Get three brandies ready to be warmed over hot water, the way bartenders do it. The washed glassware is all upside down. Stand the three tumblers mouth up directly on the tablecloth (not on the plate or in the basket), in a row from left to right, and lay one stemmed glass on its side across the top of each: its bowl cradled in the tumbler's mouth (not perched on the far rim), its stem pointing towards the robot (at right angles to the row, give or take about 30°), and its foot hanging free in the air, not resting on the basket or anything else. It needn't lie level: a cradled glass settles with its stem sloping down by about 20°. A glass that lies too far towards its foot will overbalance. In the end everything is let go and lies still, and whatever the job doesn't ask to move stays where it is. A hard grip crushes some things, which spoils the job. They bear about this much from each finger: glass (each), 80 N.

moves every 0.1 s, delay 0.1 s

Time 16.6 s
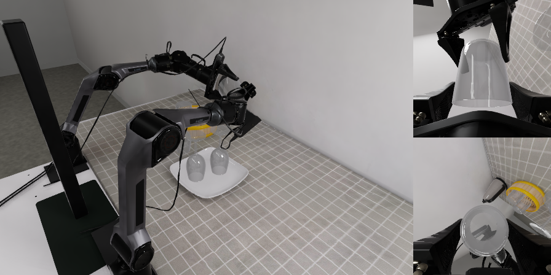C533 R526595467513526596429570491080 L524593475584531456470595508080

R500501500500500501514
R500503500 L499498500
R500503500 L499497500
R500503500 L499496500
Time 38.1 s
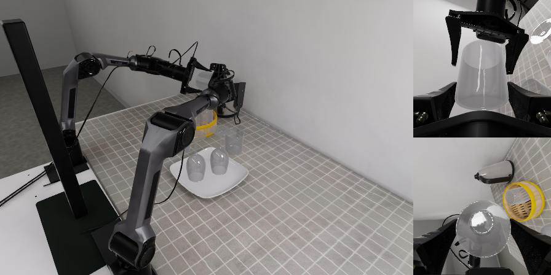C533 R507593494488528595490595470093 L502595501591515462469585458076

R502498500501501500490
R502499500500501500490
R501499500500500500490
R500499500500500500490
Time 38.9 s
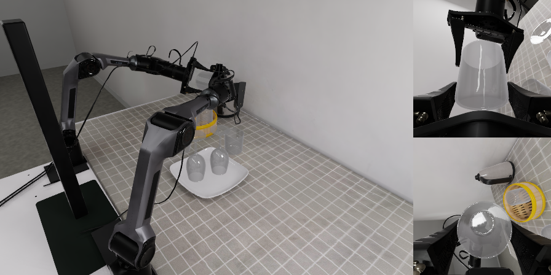C533 R507593494489528595490595471080 L502595501591515462469585458076

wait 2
L500501500500500500523
L500501500500500500523
L499501500500500500514
R499497499 L499502500
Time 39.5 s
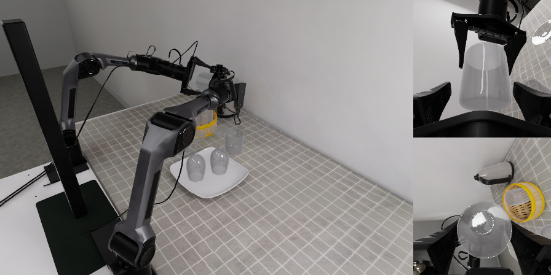C533 R507594494489528595490595470080 L502595501592514462470585457098

R499497499 L499503500
R499497499 L499503499
R500497499 L500503499
R500496498 L493502503
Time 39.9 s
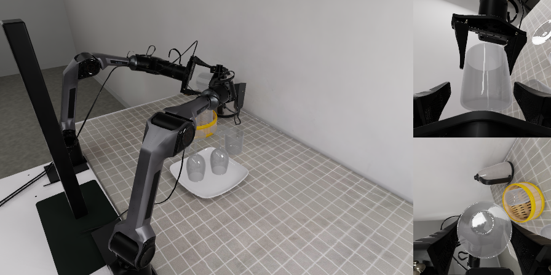C533 R507594494489528595490595470080 L502594501592514462470585458098

R500496496 L485501506
R501495493500500499500 L473500511501501501500
R501493490500500497500 L465500514502501502500
R501493491501499497500 L473501510
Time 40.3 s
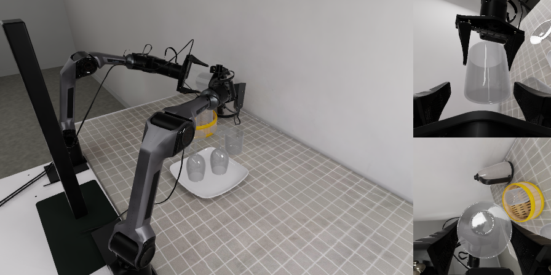C533 R507594494489529595490595470080 L497593504592513463470586458098

R505491490500499492500 L482506507507502503500
R509489489499499487500 L488510506513502504500
R513488488497499481500 L493515506519503506500
R516487487496499478500 L497516507522504507500
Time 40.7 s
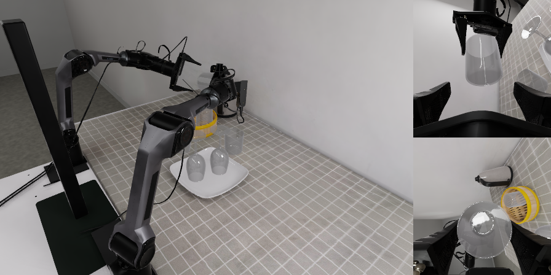C533 R509592491491531595498595469080 L491594507591519463468588466098

R520489486495500477500 L500516510524504507500
R522493484493500477500 L503519512524503507500
R524499483491501477500 L504523513524503508500
R526503483490501478500 L505525515524502508500
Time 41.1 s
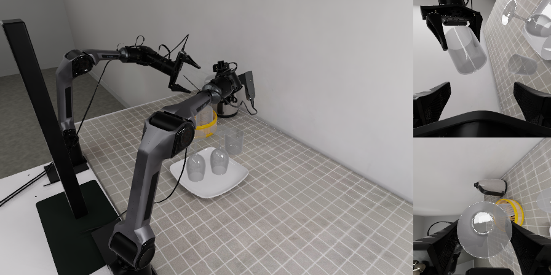C533 R515591487499539592521590463080 L490598509587534464461592491098

R528509482488502479500 L506525515524503508500
R529512482487502480500 L507525514525503508500
R530519481486502481500 L507525514525504508500
R531524481485502482500 L507525515524504509500
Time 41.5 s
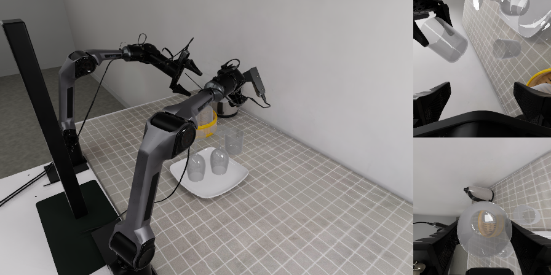C533 R524594481510550586539578451080 L490604513582549471454587516098

R531530482483502483500 L507525516524504509500
R531535483482502484500 L507525516523504508500
R523528488486501489500 L506518512517503506500
R522528489487501491500 L506517512516503505500
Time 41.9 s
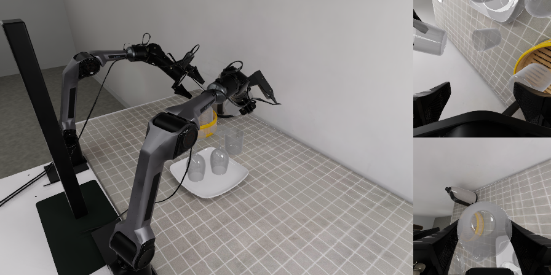C533 R532603475520562576551560438080 L491612517576562480448576540098

R522530488486500490500 L507517513518503506500
R520525489488500491500 L507515512516503505500
R521530489486500491500 L507516512516503505500
R521535488485500491500 L506517513517504506500
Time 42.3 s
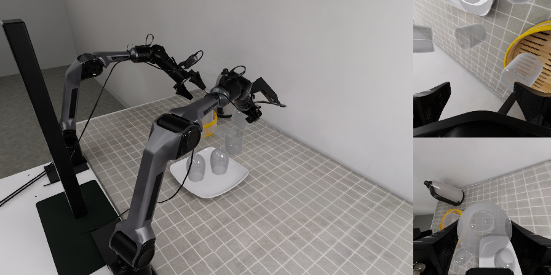C533 R538611472526570567556546431080 L492616519571569487446565554098

R518531490486500493500 L506515512516503505500
R518534490485499493500 L506515512517504505500
R517537489484498492500 L507515512518505505500
R515533491486498493500 L507513511516504505500
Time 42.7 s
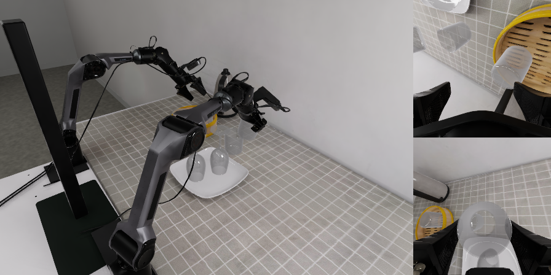C533 R543622468531577556559531425080 L493621522566575496445551566098

R514535492485498493500 L507513511516505505500
R514540491484497493500 L507513512517505505500
R512536492485497494500 L507511511516505504500
R510533494487497494500 L507511510516505505500
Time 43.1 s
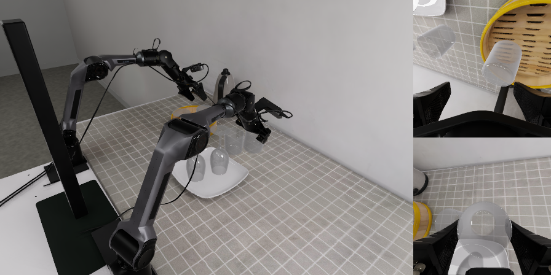C533 R547634465535583543562514423080 L493625525560580504447536577098

R508530496490498495500 L507510510516505505500
R507526498492498495500 L507509509515505504500
R505520499494498497500 L506506508511504502500
R504518500496499498500 L506505507511504502500
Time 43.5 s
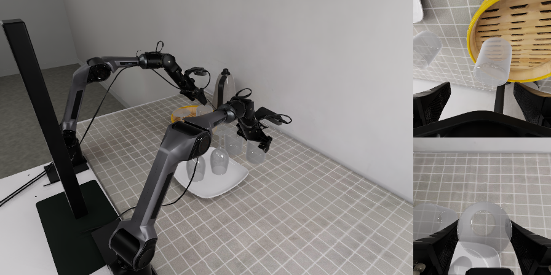C533 R549643463537586535564503423080 L494628527556582512451521584098

R503516500 L506505507511504502500
R503514501 L507505506511504503500
R502513501 L507505505510503502500
R502513501 L506505505509503502500
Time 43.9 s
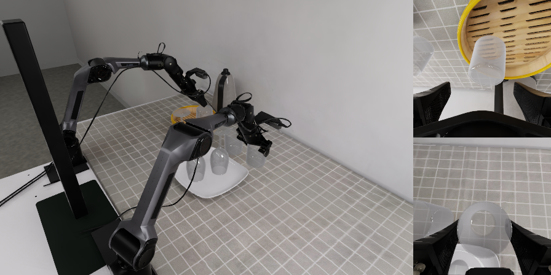C533 R550647463537587533565501424080 L494630528553583517454511588098

R502510501 L506503504506502501500
R502510501 L506504504506502501500
R502510501 L506503504507503501500
R502510501 L506503503507503501500
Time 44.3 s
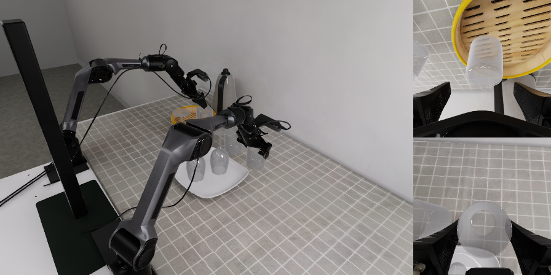C533 R550650463537587533565501424080 L494631529552583521456505590098

R502508501 L506501503506502500500
R502506500 L506501502504501499500
R502505500 L506501502
R502505500 L506501501
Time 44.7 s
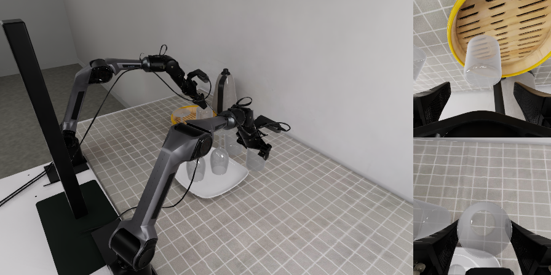C533 R550651463537587533565501424080 L494631530551583523458501591098

R501504500 L505502501
R501505500 L504502501
R501504500 L503501501
R500504500
